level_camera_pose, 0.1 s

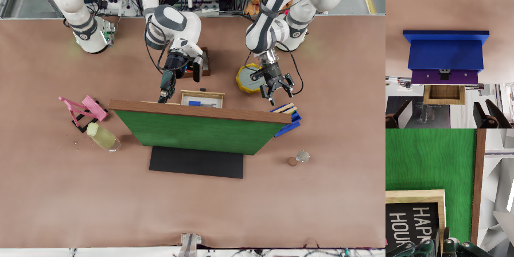R -111 670 333, -29 0 -96, 1 -100 -1, 8. L 387 924 456, 39 41 -82, 90 0 43, 85. Camera 1042, -1 94 34, 100 2 0
R472668333471500404501400499008 L597731364539541418590500543085

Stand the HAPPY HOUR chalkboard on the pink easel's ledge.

R472667333471511405500401489000
